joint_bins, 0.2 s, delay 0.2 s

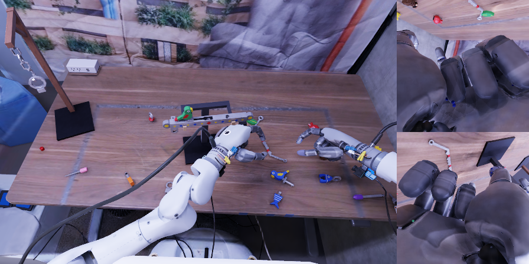R joints -74 -49 19 -103 8 7 45, 484 -290 184, -3 75 -66, -95 17 24, 38, tips -52 -140 241, -48 -186 240, -19 -135 143, 4 -133 146, 21 -137 140. L joints 45 23 55 -124 44 36 -6, 465 -162 207, 16 -61 -78, 99 8 14, 39, tips -83 142 217, -83 190 218, -35 141 113, -14 141 110, 7 145 107. Camera 30 10 881, 58 4 -81, 6 -100 0

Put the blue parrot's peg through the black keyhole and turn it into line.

128 128 128 128 128 128 128 108 128 128 128 128 128 128 128 128 128 128 128 128 128 128 128 123 125 131 141 126 121 130 113 128 128 128 128 128 128 128 128 128 128 128 128 128 128 128
